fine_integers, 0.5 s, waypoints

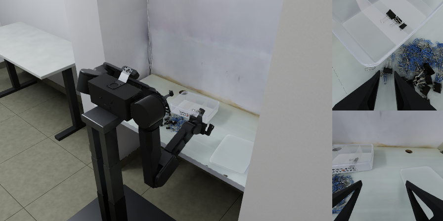R 443 -231 120, 93 0 -36, 0 -100 1, 99. L 504 99 38, 44 -40 -80, -62 -79 6, 32. Camera -818 -1002 1214, 63 53 -56, 65 -76 0
44346,-23147,11978,25857,57,17746,9937,50396,9902,3822,26186,-8773,8316,3241

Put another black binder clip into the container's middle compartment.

44346,-23146,11978,25858,57,17746,9937,50271,9824,1555,25863,-9425,8575,3654
